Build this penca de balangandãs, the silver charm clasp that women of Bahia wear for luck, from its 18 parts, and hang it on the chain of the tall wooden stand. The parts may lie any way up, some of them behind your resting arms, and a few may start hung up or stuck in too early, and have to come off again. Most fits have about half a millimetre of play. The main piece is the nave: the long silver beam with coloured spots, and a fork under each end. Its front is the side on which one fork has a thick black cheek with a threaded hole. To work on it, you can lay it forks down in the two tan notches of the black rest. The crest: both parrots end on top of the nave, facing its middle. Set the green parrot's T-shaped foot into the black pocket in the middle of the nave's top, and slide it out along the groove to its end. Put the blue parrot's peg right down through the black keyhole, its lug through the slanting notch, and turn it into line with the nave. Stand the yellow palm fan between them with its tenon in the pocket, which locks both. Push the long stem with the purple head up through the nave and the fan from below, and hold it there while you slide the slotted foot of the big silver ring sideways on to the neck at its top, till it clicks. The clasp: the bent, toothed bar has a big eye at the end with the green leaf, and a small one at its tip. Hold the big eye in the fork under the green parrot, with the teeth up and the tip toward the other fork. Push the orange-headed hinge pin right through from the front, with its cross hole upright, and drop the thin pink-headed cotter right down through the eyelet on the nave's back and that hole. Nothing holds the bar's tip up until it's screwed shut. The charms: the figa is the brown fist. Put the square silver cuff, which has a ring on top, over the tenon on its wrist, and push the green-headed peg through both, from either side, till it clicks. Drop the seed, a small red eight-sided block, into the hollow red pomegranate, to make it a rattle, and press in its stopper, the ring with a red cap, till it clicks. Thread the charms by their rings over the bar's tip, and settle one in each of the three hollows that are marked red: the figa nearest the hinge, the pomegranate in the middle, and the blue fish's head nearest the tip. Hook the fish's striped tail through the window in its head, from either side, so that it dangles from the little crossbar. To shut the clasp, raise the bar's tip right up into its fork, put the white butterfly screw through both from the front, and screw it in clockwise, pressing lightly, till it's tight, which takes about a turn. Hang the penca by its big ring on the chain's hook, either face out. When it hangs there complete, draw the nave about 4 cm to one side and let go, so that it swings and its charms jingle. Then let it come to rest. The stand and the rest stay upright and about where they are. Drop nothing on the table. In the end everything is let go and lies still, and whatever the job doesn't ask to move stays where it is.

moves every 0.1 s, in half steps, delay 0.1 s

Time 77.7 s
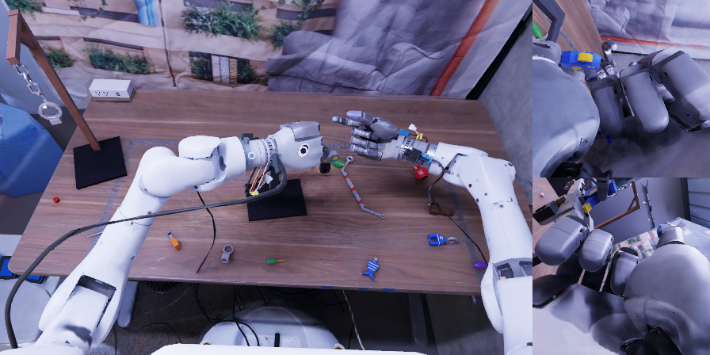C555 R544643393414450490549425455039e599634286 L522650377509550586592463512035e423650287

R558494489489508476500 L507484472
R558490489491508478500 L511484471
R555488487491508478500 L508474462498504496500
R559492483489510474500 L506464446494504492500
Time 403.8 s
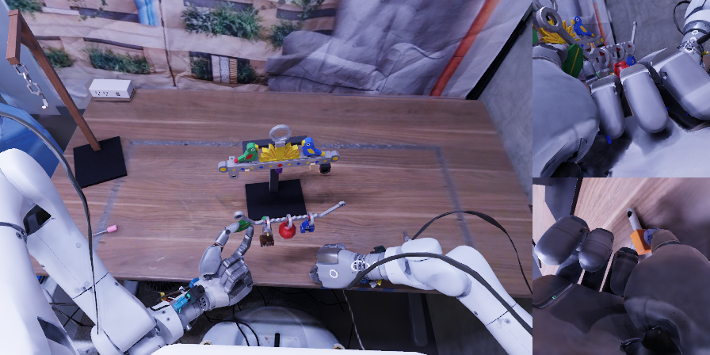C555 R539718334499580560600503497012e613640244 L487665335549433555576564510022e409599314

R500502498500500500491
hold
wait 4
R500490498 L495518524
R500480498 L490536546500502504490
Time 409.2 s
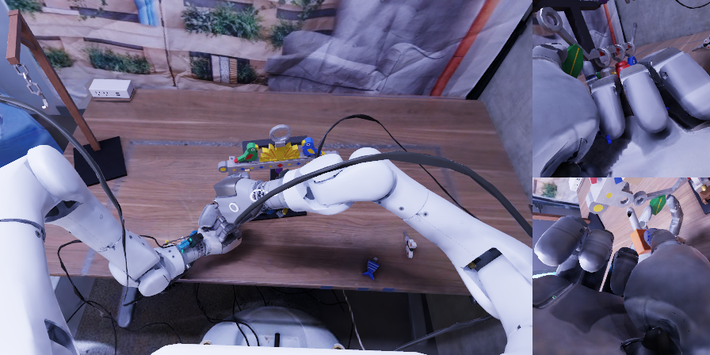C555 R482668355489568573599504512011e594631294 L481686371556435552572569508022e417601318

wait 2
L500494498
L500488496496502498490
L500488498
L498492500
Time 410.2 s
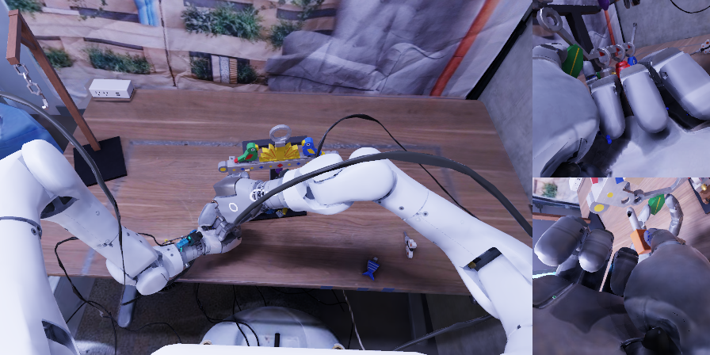C555 R482668355489568573599504512011e594631294 L481683370555436553573568507022e416598318

L498496500
L498496500
L500492500
L500486500
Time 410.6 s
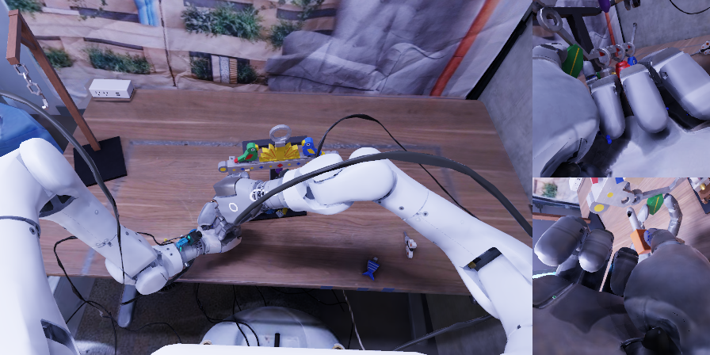C555 R482668355489568573599504512011e594631294 L481683370555436553573568506022e416598318

L500490500
L498496500
hold
hold
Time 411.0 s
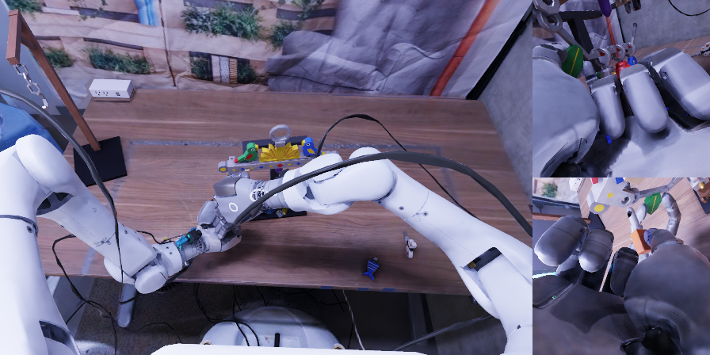C555 R482668355489568573599504512011e594631294 L481681370555436553573568507022e416596318

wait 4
L500492500
L500484500
L500480500
L500478500
L500486500
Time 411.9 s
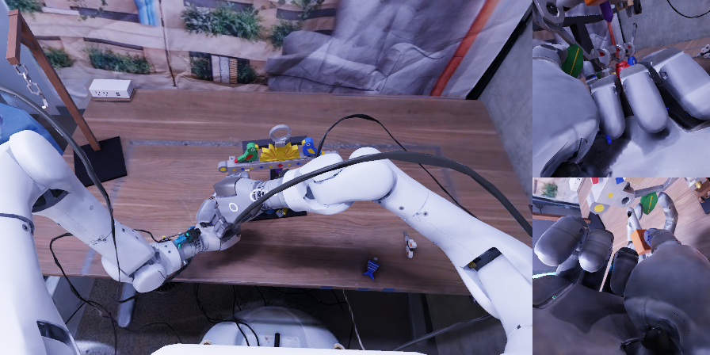C555 R482668355489568573599504511011e594631294 L481678370556436553573568507022e415594318

L502494500
hold
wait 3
R500498502498500502492
R502496502494500504492
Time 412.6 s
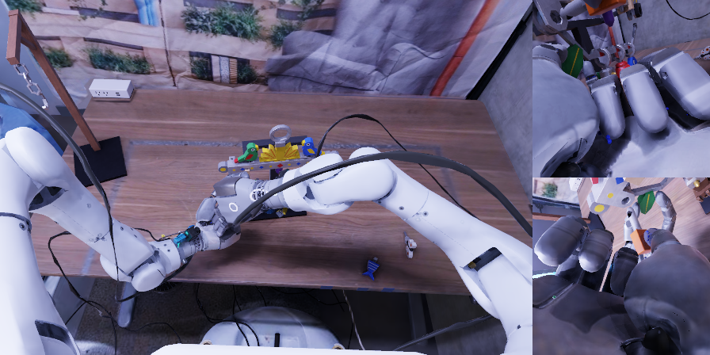C555 R482668355488568573599505512011e594631294 L481677370556436553573568507022e415592318

R502496508
R503500514
R501500514
R499502512
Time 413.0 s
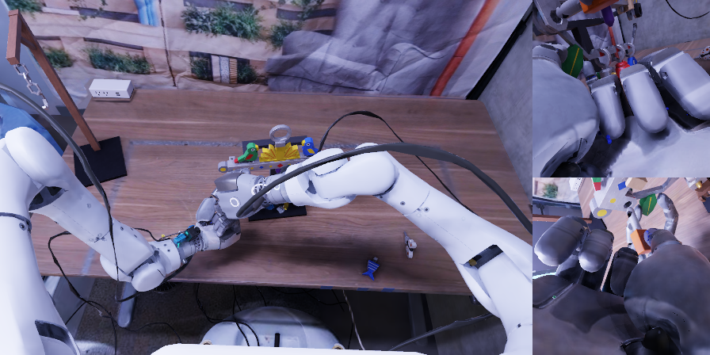C555 R482667356487569571599507511011e594630294 L481677370556436553573568507022e415592318

R500502508
R500504504
R500504504
R500504504
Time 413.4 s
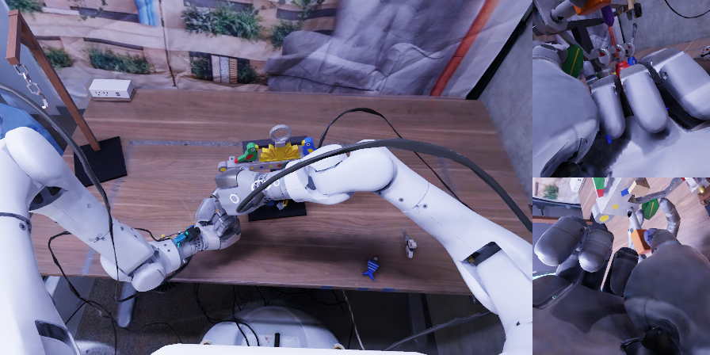C555 R482667358487569571599507511011e593630295 L481677370556436553573568507022e415592318

R500502504
R500502504
R498502508
R499502512e498488510
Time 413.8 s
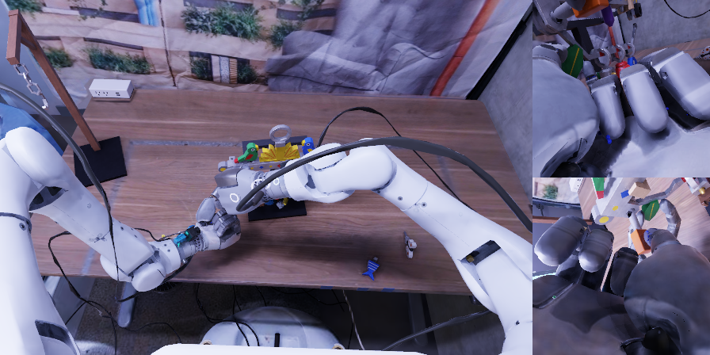C555 R482667359487569571599507511011e593629296 L481677370556436553573568507022e415593318

R500502508e500488508
hold
hold
hold
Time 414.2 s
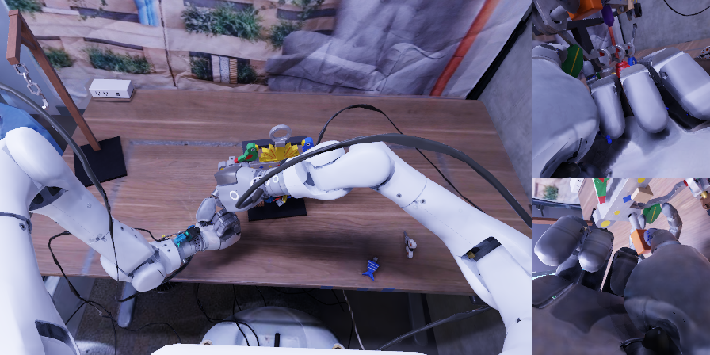C555 R482667360487569571599507511011e593628297 L481677370556436553573568507022e415593318

R498502510
R499502518
R497502520
R499502516
R499502514502500500492
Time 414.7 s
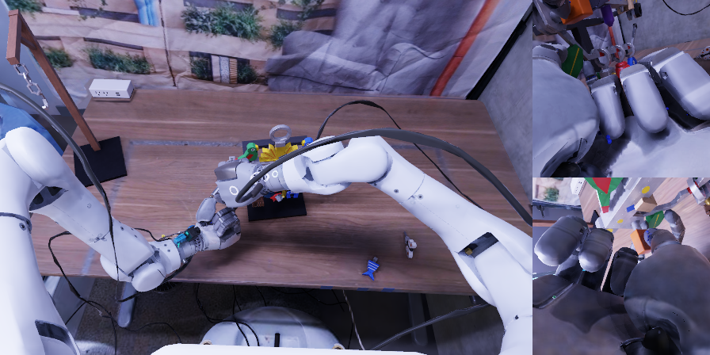C555 R482667363487569571599507511011e592627298 L481677370556436553573568507022e415593318

R499502514
R499502514
R498500510
R498502506
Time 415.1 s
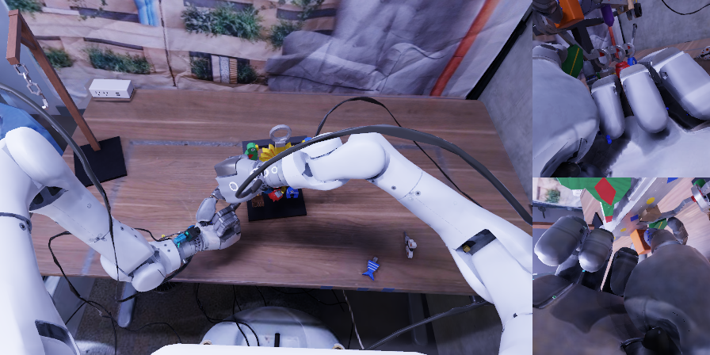C555 R481667366487569572599507511011e591627299 L481677370556436553573568507022e415593318

R498502506
R500500504
R500500504
R500502504
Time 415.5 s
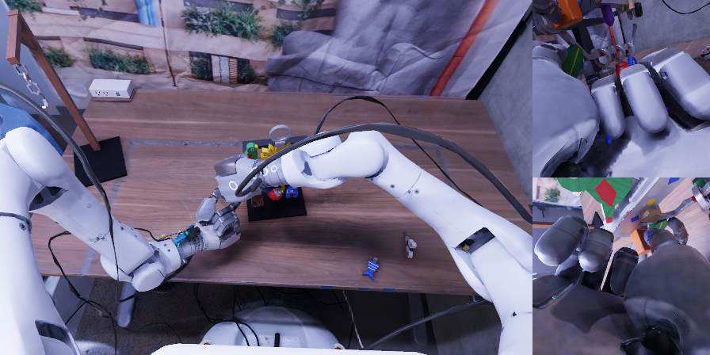C555 R481667366487569571599507512011e591626299 L481677370555436553573568507022e415593318

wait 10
R500500504502500500514
hold
hold
R500502498500500500493 L496500504
R500502498500500500492 L496500504
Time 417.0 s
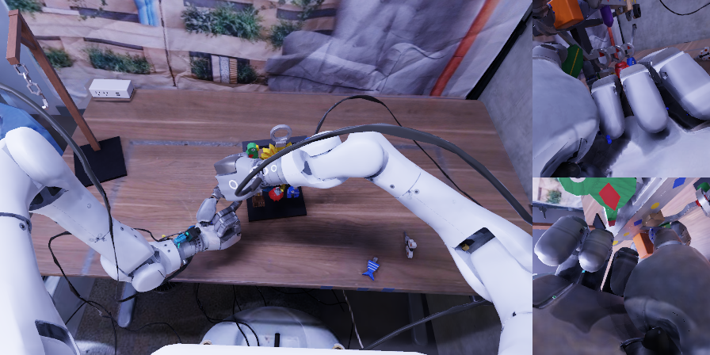C555 R481667367487568572599507511019e591626299 L481677370556436553573568506022e415593318

L496500504
L496500502
L496500502
hold
R502498498500500500509
R502494500500500500509
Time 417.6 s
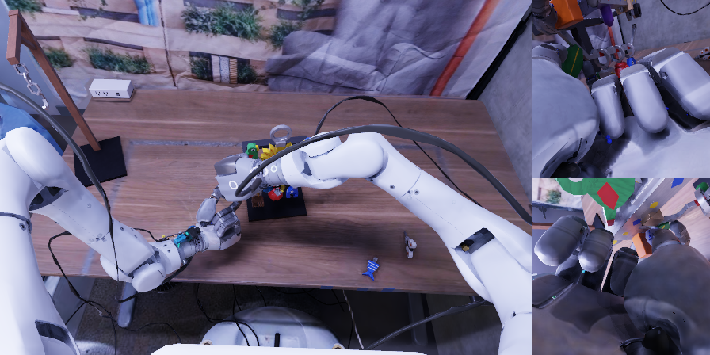C555 R481667367487568572599507511014e591627299 L481677370556436553573568506022e415593318

R502492502500500500513
R504492506500500500509
R506490492500500500505
R507492478
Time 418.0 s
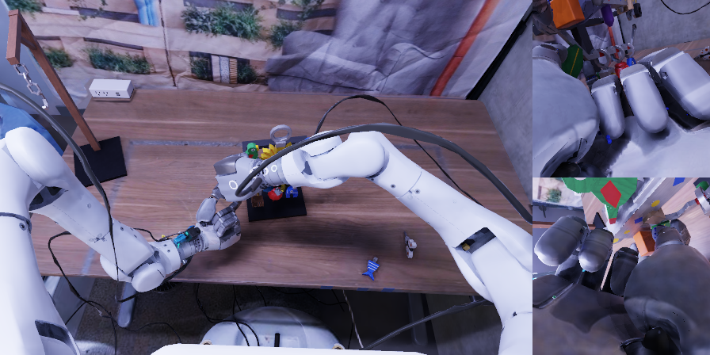C555 R481666366487568572599507512028e591626299 L481677370556436553573568506022e415592318

R508490454
R509490436
R506492454
R531508477504502500500
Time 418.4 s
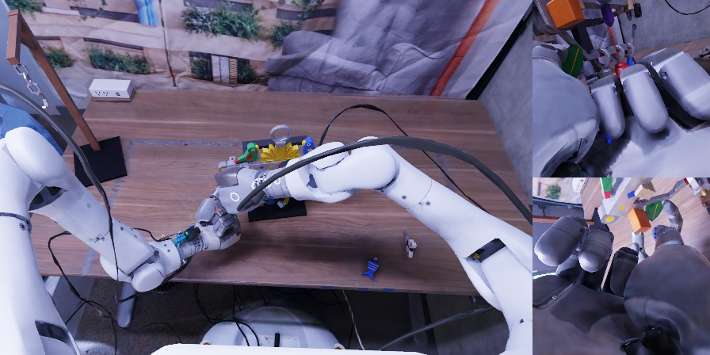C555 R482665358487568572599507512028e594628296 L481677370556436553573568506022e415592318

R558520489506504498500
R573530487506504498500
R548518490
R550520490504504500500
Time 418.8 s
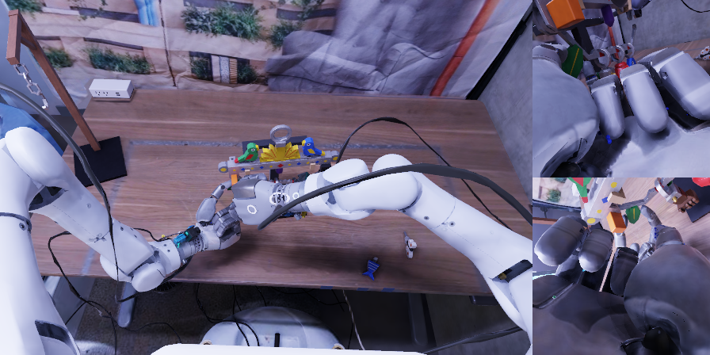C555 R492668354488566574599506511028e603628287 L481677370556436553573568506022e415592318

R558520489508504500500
R573530487508504498500
R547520486
R547522488504502498500
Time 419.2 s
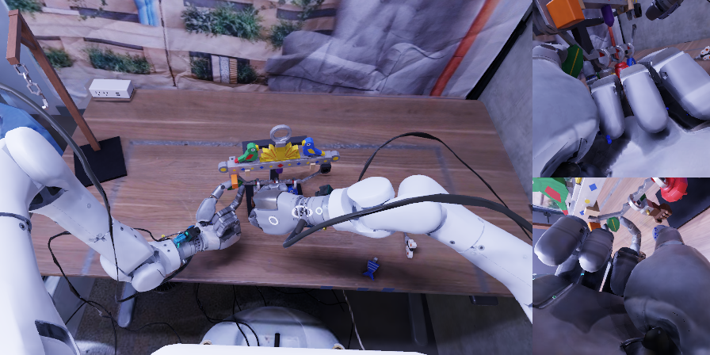C555 R503672352490563577599505509028e612626277 L481677370556436553573568506022e415592318

R558522489506502500500
R573532485506504498500
R549522488
R547522486504502498500
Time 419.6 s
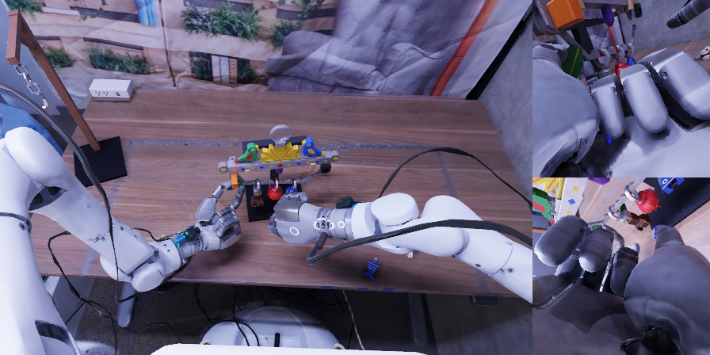C555 R513677349491559580600504508028e620621266 L481677370556436553573568506022e415592318

R558520489506504500500
R575532485506504498500
R551524486e516478455
R551526486502502498500e512478459
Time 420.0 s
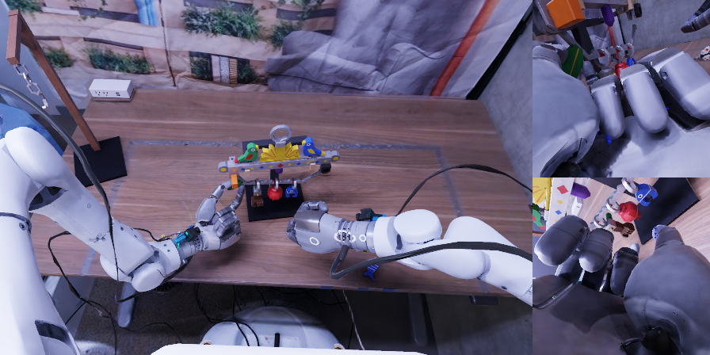C555 R524680347493556583600504506028e625613257 L481677370556436553573568506022e415592318

R559524487506504498500
R577534486506506496500
R553528488
R553528488502504498500
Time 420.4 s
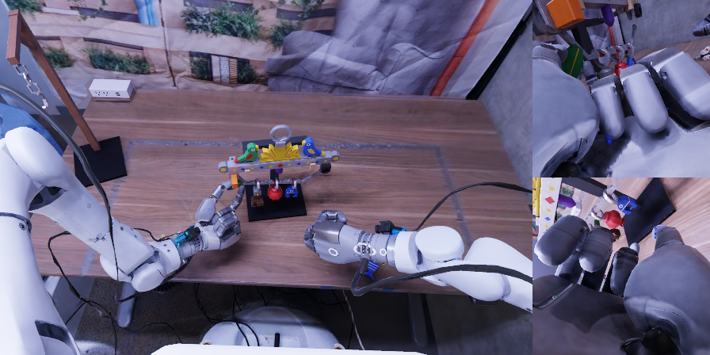C555 R534684345494553585600503505028e627607250 L481677370556436553573568506022e415592318

R562526489506504498500
R577534484506504498500
R561528485504504498500e497514444
R565530485504504498500e495524438
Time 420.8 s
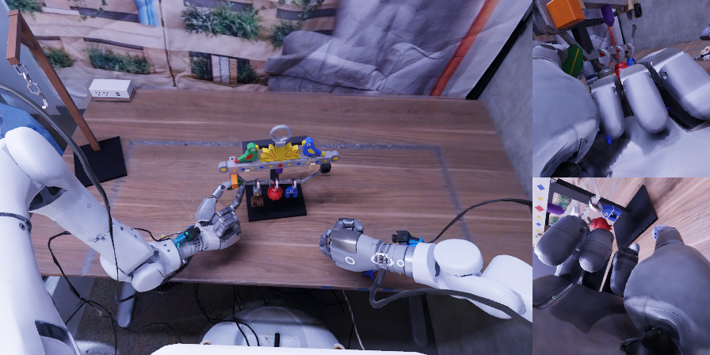C555 R544688343495550587600502504028e627606242 L481677370556436553573568507022e415592318

R571530485506506500500
R579532486506506498500
R554524490e487540443
R554520492504506500500e483548441
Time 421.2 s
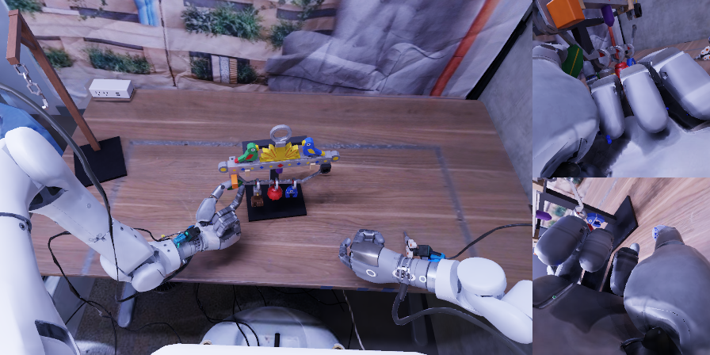C555 R556694339497547588600501503028e626610230 L481677370556436553573568507022e415592318

R562516497508506502500
R578526492508506500500
R556522491504504498500e486520467
R554522490504504498500e485522469
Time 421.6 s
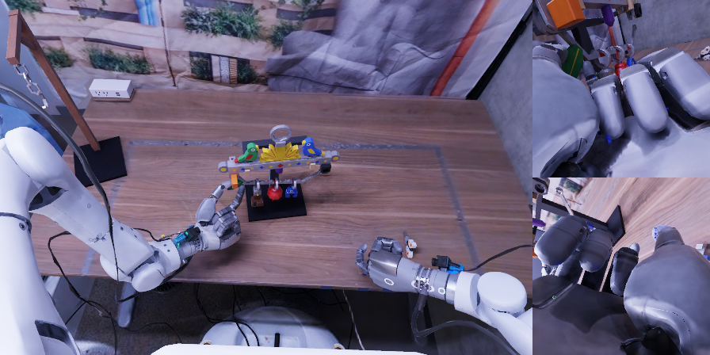C555 R567698337499543590600501501028e623616221 L481677370556436553573568507021e415592318

R562522493506504500500
R578528490506506498500
R556522491504506498500
R554524490504504498500
